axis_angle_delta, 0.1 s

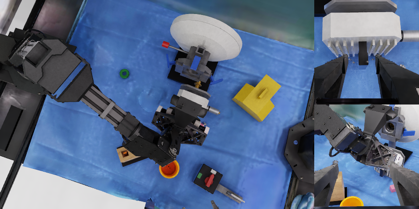R -252 -113 270, 85 51 -8, 51 -86 0, 58. L -18 -33 92, 69 -12 -71, -13 -99 4, 30. Camera -185 8 911, 19 6 -98, 31 -95 0

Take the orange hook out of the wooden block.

right gripper: 5.8
left position: -1.9 0.2 3.8; rotation: -0.10 -0.32 -0.94 6.3; gripper: 3.0
